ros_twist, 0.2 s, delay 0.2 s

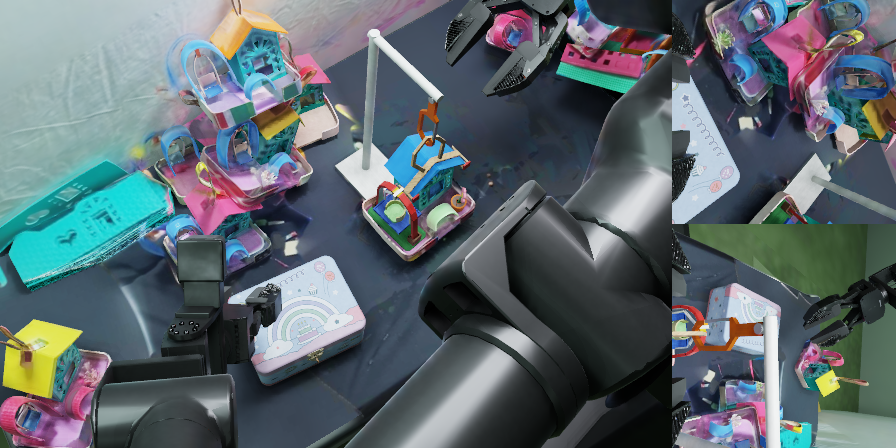R 304 -98 305, 6 86 -50, 99 -9 -4, 58. L 329 295 184, 41 -54 -74, -73 -68 9, 35. Camera -22 469 1084, 33 -33 -89, -70 -71 0

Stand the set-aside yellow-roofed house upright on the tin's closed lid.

right_twist: {linear: {x: 0.000, y: 0.000, z: 0.000}, angular: {x: 0.00, y: 0.00, z: 0.00}}
right_gripper: {position: 0.058}
left_twist: {linear: {x: 0.019, y: 0.138, z: -0.051}, angular: {x: 0.07, y: 0.12, z: 0.69}}
left_gripper: {position: 0.036}
